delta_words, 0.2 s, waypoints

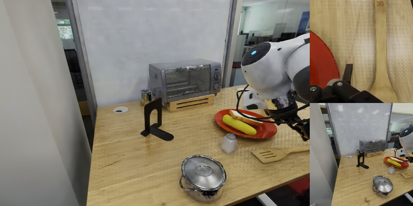R 461 315 431, 63 77 11, 17 0 -98, 88. Camera 414, -1 42 91, 100 3 0

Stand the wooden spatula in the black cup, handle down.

R right 3 down 8 away 1 tipaway 0 close 40
